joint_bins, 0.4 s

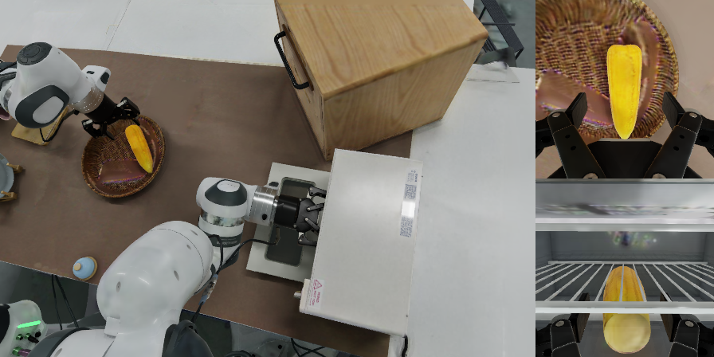R joints 4 9 3 -139 -77 94 -34, 442 -578 118, -2 -99 -17, 100 -2 -1, 68. L joints -21 26 -8 -90 3 116 -67, 620 89 100, 0 0 -100, 64 -77 0, 84. Camera 250 -583 925, 32 24 -92, 21 -96 -18

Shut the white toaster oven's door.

129 127 126 128 128 129 127 199 128 128 128 128 128 128 128 247
